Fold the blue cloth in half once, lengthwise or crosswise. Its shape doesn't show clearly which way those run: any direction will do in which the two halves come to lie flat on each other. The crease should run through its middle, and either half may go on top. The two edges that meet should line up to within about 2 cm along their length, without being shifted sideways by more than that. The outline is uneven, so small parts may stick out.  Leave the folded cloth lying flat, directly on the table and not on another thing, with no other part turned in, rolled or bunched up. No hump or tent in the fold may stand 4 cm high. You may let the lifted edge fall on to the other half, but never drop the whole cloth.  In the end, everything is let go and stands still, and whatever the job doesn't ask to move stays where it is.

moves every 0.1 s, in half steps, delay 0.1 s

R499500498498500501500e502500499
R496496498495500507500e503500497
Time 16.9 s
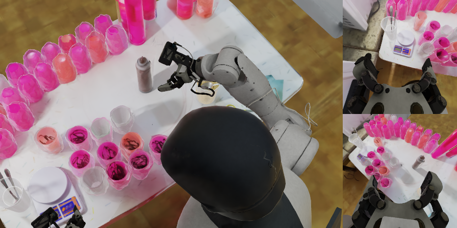C562 R486798443422558526533502594121e588812397 L407826331445558560572498569121e498821249

R492494499490502513500e507500496
R490492503484504518500e511500494
R490490503479506522500e514500491
R490486510473510527500e518500490
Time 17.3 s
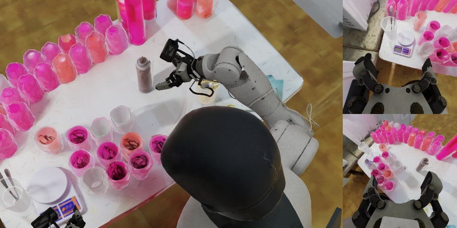C562 R484796442417550522533514593121e590812396 L407826331445558560572498569121e498821249

R495482519470514530500e521500488
R502482534468518534500e524498485
R511480545465524536500e529498484
R524488561461530534500e530496483
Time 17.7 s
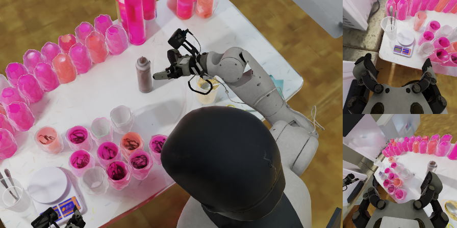C562 R483790447408533522536543583121e594812394 L407826331445558560572498569121e498821249

R538494578459534536500e530494483
R553504593458542534500e532494482
R572520607456548528500e533492481
R587534610456550525500e534490482
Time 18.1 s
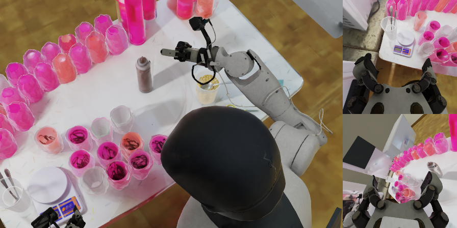C562 R491788464410518539539574555121e600811390 L407826331445558560572498569121e498821249

R605552613456556523500e535488479
R623572609456558515500e535488479
R637588598456558510500e533486481
R649598585455560505500e533484481
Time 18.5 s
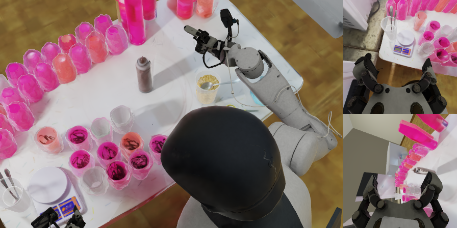C562 R513798486428522566539591512121e606809386 L407826331445558560572498569121e498821249

R657608566456558500500e533484481
R660610545459556494500e532482482
R662610525460552492500e532482482
R657604506461548488500e529482484
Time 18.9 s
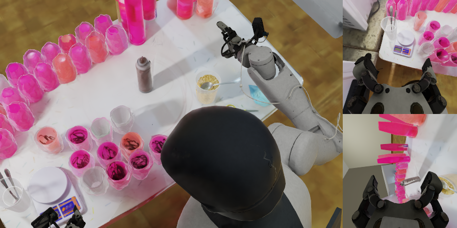C562 R544820498460545580534588468121e612806383 L407826331445558560572498569121e498821249

R651594493465544485500e527482486
R641584480467538485500e524482488
R629572472469534484500e522482489
R617560466472530484500e518484490
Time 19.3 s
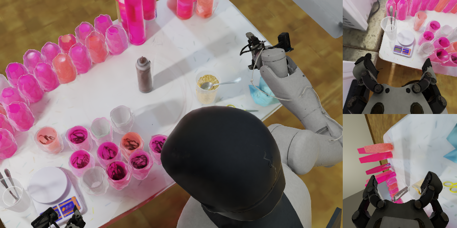C562 R574839496489567573527573437121e617803380 L407826331445558560572498569121e498821249

R599548466476524486500e516486492
R583538469480520488500e513488494
R565528472484514490500e512490496
R548518479488510492500e507492496
